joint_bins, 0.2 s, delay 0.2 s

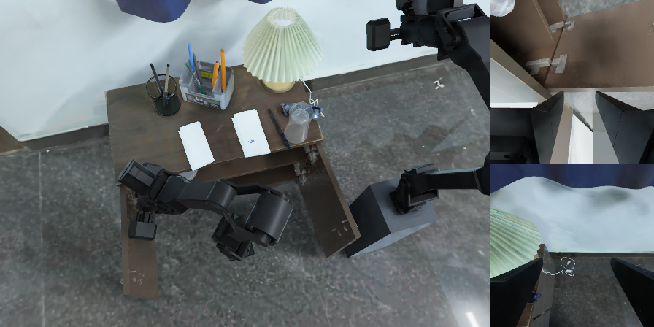R joints 0 70 75 -44 1 -1, 353 -232 283, 77 -2 -64, 0 -100 2, 86. L joints 49 74 23 -4 -9 158, 169 464 18, 27 53 -80, -94 32 -10, 39. Camera -165 266 900, 39 -11 -91, -26 -97 1

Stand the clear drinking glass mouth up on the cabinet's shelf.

128 128 128 128 128 128 254 128 124 130 125 130 125 116
